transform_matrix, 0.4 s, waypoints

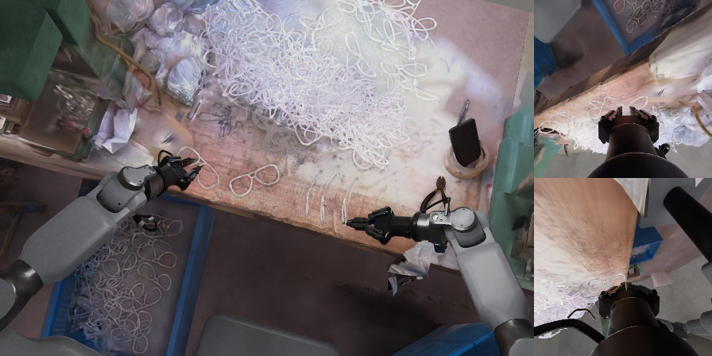R 502 -86 57, -9 87 -49, -98 1 20, 3. L 550 317 58, 56 -31 -77, 49 87 0, 20. Camera 194 47 1471, 25 6 -97, 27 -96 1
right matrix: -0.178 -0.980 -0.091 0.502 -0.500 0.010 0.866 -0.086 -0.848 0.200 -0.491 0.057; gripper: 0.003
left matrix: -0.669 0.488 0.560 0.550 0.375 0.873 -0.312 0.317 -0.641 0.002 -0.767 0.058; gripper: 0.020

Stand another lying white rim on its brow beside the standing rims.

right matrix: -0.177 -0.980 -0.095 0.502 -0.497 0.006 0.868 -0.078 -0.849 0.201 -0.488 0.044; gripper: 0.000
left matrix: -0.669 0.487 0.562 0.550 0.374 0.873 -0.312 0.317 -0.643 0.001 -0.766 0.058; gripper: 0.010
